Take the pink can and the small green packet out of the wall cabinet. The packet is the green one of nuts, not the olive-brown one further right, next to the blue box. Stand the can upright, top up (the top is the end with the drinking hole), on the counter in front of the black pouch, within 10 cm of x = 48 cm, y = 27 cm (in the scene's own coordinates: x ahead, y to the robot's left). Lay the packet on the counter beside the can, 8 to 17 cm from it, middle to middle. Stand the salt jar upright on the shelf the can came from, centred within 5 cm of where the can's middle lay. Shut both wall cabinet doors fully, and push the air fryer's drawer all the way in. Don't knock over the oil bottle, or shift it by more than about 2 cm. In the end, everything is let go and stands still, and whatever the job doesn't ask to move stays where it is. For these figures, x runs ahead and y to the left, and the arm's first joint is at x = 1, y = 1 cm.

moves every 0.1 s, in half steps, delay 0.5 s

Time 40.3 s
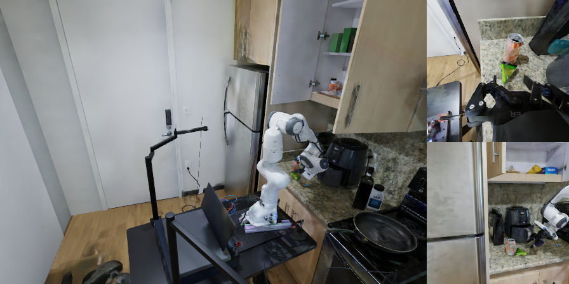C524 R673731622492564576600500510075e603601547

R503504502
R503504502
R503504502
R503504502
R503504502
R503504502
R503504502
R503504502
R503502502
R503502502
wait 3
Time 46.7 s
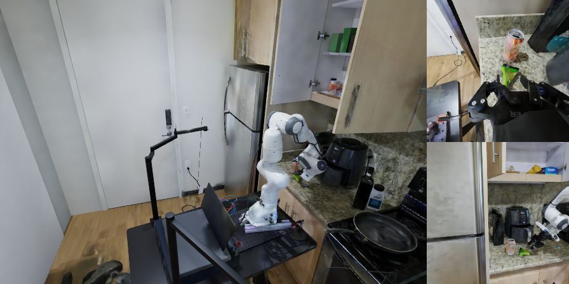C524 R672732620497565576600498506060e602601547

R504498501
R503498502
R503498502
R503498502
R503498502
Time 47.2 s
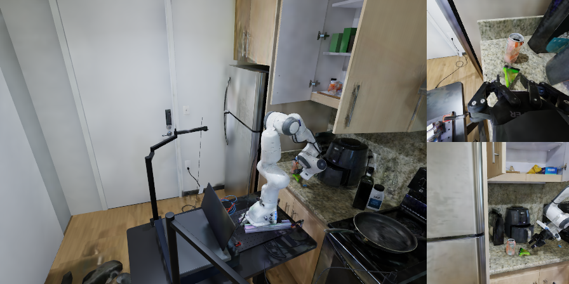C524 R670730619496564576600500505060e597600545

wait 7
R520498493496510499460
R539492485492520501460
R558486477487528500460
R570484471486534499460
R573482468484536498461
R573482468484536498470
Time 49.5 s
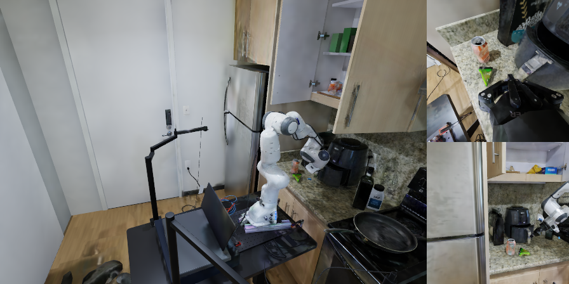C524 R693721612520572566595501470000e596600545

R571522522493504500500
R576522523494504498500
R570522521494504498500
R562524518496504499500
R553524513496504499500
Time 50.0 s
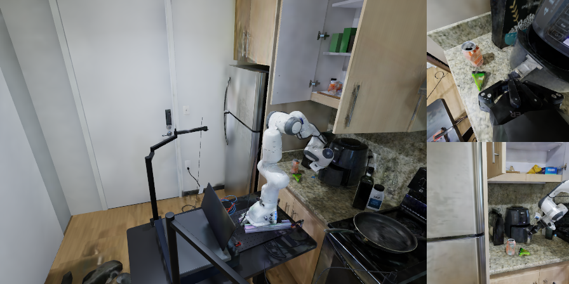C524 R702720615521573565595501468000e602601547

R547522511496502499500
R541522509494502498500
R538520509496502499500
R538520509
R540520511
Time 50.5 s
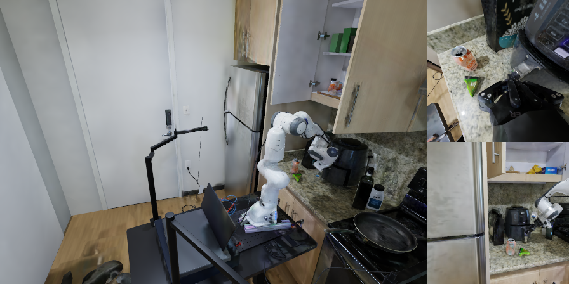C524 R711720618521573565595501468000e610602550

R540520511
R540520513
R537518511
R537518511
R537518511
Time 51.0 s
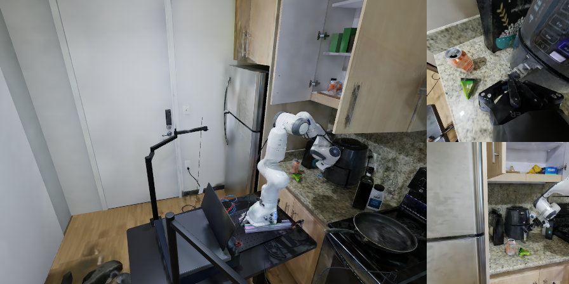C524 R715721620521573565595501469000e614603551

R537518511
R525516507
R512512501
R496510495
R485508491
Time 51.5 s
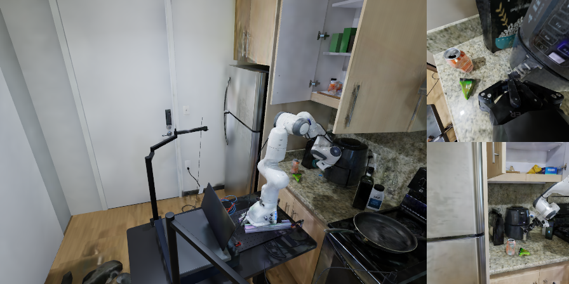C524 R716721620520574564595501469000e614603551

R475506486
R475506486
R471502485
R470500487
R470500487
R469500488
R469500488
R469500488
R473500492
R478502496
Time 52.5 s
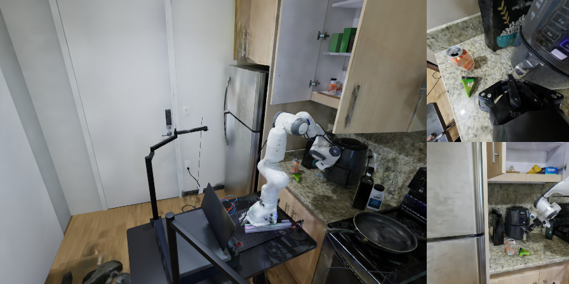C524 R713721618520574564595501469000e612603550

R482502497
R486504499
R487504500
R487506500
R490504500
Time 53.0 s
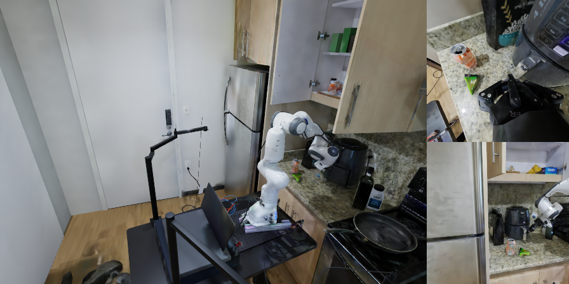C524 R710720616520575563595501469000e609602549

R495504496
R501502496
R502500497
hold
hold
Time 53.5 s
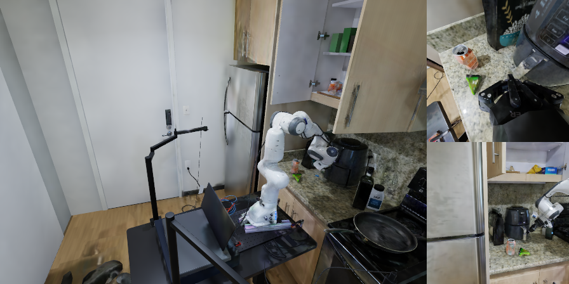C524 R708720617520574564595502468000e608602549

hold
hold
R480494480509500502540
R461488459518498503540
R461486459519498505540
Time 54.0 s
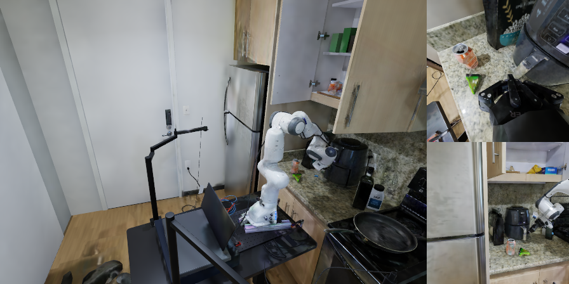C524 R708721616522574563595500467000e607602549

R454476445522496504540
R452468438524496506540
R444464429528496506540
R452468445524496506533
R452466441522496504525
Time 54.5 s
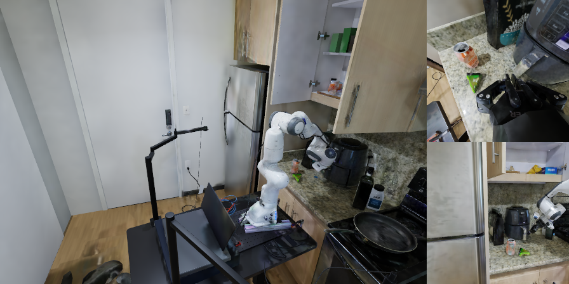C524 R706721613522573565594501467016e605601548

R453466436519496505516
R452466425519496505508
R458472437516496505500
R458472433516496505500
R458472430515496504500
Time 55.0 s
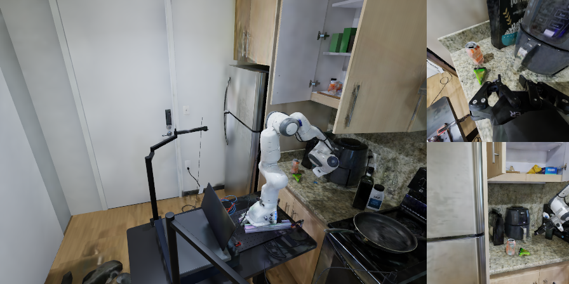C524 R700718601521564574594507467058e597600543

R457470419516494505500
R464474432515496504500
R467472429515496504500
R466474426512496504500
R466472416514496505500
